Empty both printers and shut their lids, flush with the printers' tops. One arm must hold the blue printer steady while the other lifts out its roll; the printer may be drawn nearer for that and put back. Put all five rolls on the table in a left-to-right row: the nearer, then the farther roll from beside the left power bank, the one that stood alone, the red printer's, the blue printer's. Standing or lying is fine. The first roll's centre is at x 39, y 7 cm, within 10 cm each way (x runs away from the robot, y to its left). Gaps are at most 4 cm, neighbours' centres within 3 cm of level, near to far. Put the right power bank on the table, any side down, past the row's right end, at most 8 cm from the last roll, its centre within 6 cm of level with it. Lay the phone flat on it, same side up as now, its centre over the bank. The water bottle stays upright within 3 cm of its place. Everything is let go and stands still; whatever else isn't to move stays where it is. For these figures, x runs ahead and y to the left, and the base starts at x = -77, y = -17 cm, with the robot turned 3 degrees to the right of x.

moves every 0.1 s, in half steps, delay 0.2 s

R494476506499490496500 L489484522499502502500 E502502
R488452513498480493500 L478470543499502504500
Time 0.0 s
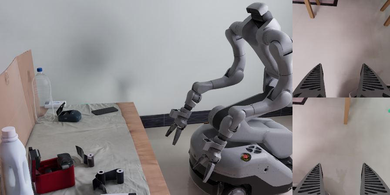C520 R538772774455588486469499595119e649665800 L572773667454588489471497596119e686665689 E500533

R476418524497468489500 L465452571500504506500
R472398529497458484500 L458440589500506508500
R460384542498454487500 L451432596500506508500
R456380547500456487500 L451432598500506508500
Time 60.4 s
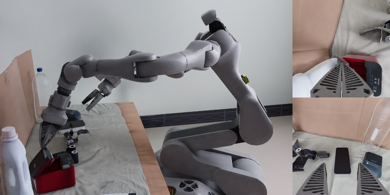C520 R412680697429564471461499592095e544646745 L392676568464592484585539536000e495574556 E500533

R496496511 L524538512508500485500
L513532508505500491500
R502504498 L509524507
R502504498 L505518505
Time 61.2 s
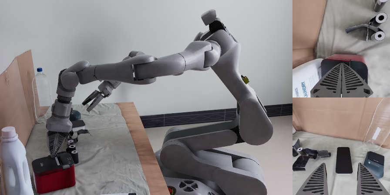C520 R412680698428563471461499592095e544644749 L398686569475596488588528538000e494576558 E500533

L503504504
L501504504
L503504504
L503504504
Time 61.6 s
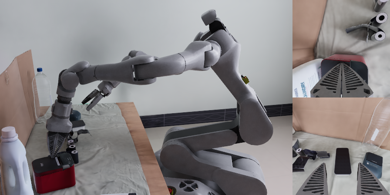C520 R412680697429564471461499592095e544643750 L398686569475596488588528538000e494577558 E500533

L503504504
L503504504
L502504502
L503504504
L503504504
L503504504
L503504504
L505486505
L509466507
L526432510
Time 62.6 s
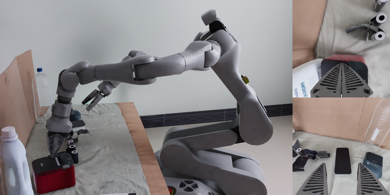C520 R412680697429563471461499592095e544643750 L398686570475596488588528538000e495575557 E500533

L538410512
L551418516
L560434518
L553458515
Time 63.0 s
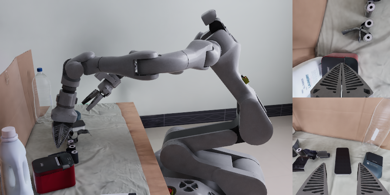C520 R412680697429564471461499592095e544643750 L406673573475596489589527537000e499570553 E500533

L538470510e524470484
L521484503e511476494
L499480504
L498492502
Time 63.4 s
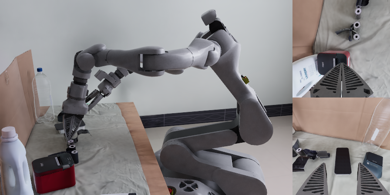C520 R412680697429564471461499592095e544643750 L415667575475596488589527537000e503566549 E500533

hold
hold
L500500502500500500540
L500500500500500500540
L500500500500500500540
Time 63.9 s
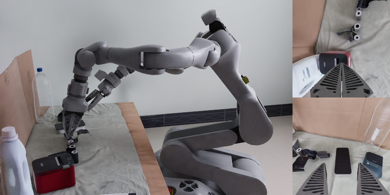C520 R412680697429564471461499592095e544643750 L415666575475596488588528538013e504564549 E500533

L500500502500500500526
L500500500500500500516
L500500500500500500506
hold
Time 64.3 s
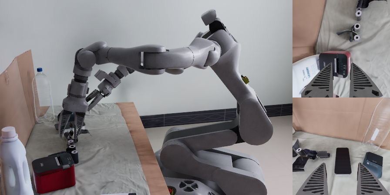C520 R412680697429564471461499592095e544643750 L415666575475596488588528538059e504564549 E500533

hold
hold
hold
hold
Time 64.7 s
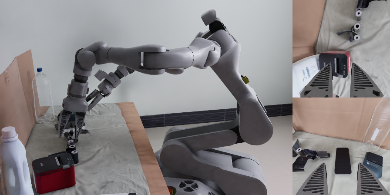C520 R412680697429564471461499592095e544643750 L415666575475596488588528538059e504564549 E500533

hold
hold
hold
hold
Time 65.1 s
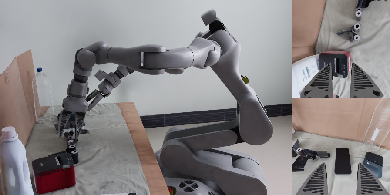C520 R412680697429564471461499592095e544643750 L415666575475596488588528538060e504564549 E500533

hold
hold
hold
hold
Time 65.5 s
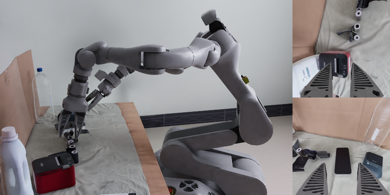C520 R412680697429564471461499592095e544643750 L415666575475596488588528538060e504564549 E500533

done
